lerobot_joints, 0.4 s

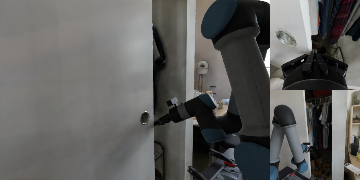R joints -205 -69 150 -221 -52 -26, 510 80 131, 81 30 -50, 35 -94 0, 1. Camera 23 579 395, 79 -60 -11, -60 -80 -3
{"j1.pos": -204.6, "j2.pos": -69.3, "j3.pos": 149.6, "j4.pos": -221.2, "j5.pos": -52.2, "j6.pos": -26.3, "grip.pos": 2}

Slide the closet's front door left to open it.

{"j1.pos": -182.1, "j2.pos": -66.7, "j3.pos": 146.9, "j4.pos": -228.3, "j5.pos": -70.3, "j6.pos": -11.6, "grip.pos": 0}
